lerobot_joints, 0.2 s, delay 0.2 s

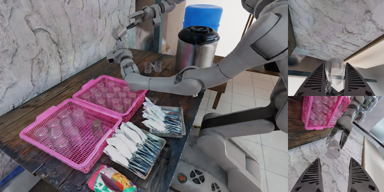R joints 67 -54 -139 -71 -45 26 -45, 707 -152 454, 51 83 -24, -48 50 72, 101. L joints 19 -10 -17 -55 -99 59 1, 742 -53 398, 66 -69 31, 4 44 90, 69. Camera 150 787 681, 35 -72 -60, -90 -43 0
{"right_j1.pos": 67.3, "right_j2.pos": -54.4, "right_j3.pos": -139.1, "right_j4.pos": -70.7, "right_j5.pos": -44.6, "right_j6.pos": 25.9, "right_j7.pos": -45.2, "right_grip.pos": 84, "left_j1.pos": 18.6, "left_j2.pos": -10.4, "left_j3.pos": -17.2, "left_j4.pos": -55.5, "left_j5.pos": -98.8, "left_j6.pos": 58.7, "left_j7.pos": 0.9, "left_grip.pos": 58}

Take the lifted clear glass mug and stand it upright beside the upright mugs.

{"right_j1.pos": 67.2, "right_j2.pos": -54.3, "right_j3.pos": -139.2, "right_j4.pos": -70.9, "right_j5.pos": -44.6, "right_j6.pos": 26.2, "right_j7.pos": -44.7, "right_grip.pos": 85, "left_j1.pos": 18.5, "left_j2.pos": -10.4, "left_j3.pos": -17.6, "left_j4.pos": -55.6, "left_j5.pos": -99.0, "left_j6.pos": 58.4, "left_j7.pos": 0.5, "left_grip.pos": 52}
